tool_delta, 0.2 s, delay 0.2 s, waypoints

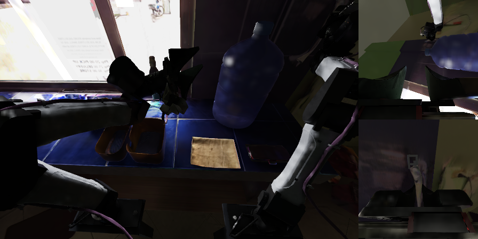R 589 113 637, 38 -48 79, 90 -3 -44, 18. L 47 156 379, 95 -30 3, 28 92 26, 55. Camera 555, -2 72 70, 100 2 0

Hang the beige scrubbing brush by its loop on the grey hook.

R487500495500497503482 L500500501500501500501
